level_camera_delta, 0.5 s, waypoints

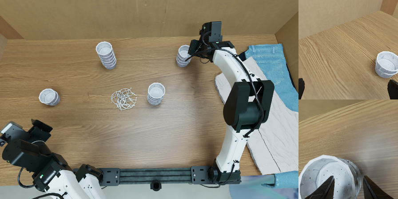R 229 682 507, -13 80 59, 97 24 -11, 31. L -451 605 90, -75 39 54, 59 0 81, 90. Camera 801, 1 94 33, 100 -1 0

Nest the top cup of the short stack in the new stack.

R501518500499498500501 L500500500500500500501
